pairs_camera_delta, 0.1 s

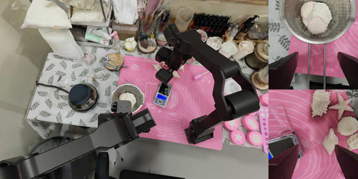R 171 -82 742, 1 32 95, 66 -72 24, 55. L -35 117 644, 2 -6 100, 100 3 -1, 60. Camera 742, -1 -32 -95

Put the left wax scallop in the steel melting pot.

R: position x=+31 y=-13 z=+12 rotation rx=+0.0 ry=-0.6 rz=-2.3 grip=+1 | L: position x=+0 y=+0 z=+0 rotation rx=-0.1 ry=+0.1 rz=+0.0 grip=+2
